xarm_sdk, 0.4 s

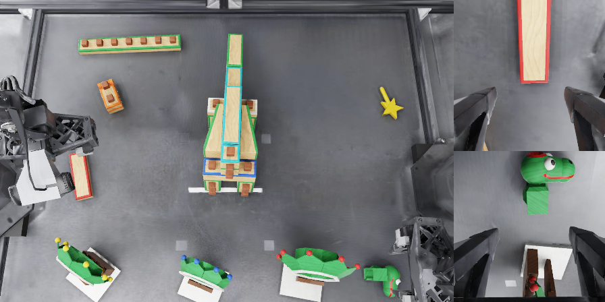R -153 -289 99, 0 14 -99, -100 2 1, 56. L 52 292 80, 1 0 -100, -24 97 -1, 56. Camera -156 -1 806, 29 0 -96, 0 -100 0
right.set_servo_cartesian([-153.1, -288.8, 98.6, 179.7, 8.0, -91.2])
right.set_gripper_position(841)
left.set_servo_cartesian([52.2, 291.5, 79.9, -179.7, 0.3, -166.3])
left.set_gripper_position(838)

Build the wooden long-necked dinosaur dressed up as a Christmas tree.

right.set_servo_cartesian([-153.1, -288.8, 98.6, 179.6, 8.1, -91.2])
right.set_gripper_position(845)
left.set_servo_cartesian([50.4, 295.2, 75.3, -181.0, -0.1, -165.9])
left.set_gripper_position(850)
